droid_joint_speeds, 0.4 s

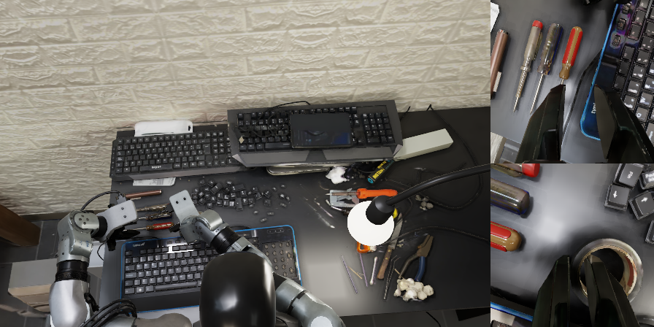R joints -100 28 -12 70 28 58 -35, 316 150 14, 43 20 -88, 41 -91 0, 10. L joints -61 99 -53 15 -44 7 -74, 275 277 96, 24 -48 -84, -93 -35 -7, 22. Camera -49 -10 1014, 48 1 -88, -2 -100 -2

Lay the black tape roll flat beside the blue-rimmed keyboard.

[0.02, 0.00, 0.02, -0.03, 0.01, 0.01, -0.01, 1.00, 0.00, 0.00, 0.00, 0.01, 0.00, -0.01, -0.01, 0.74]
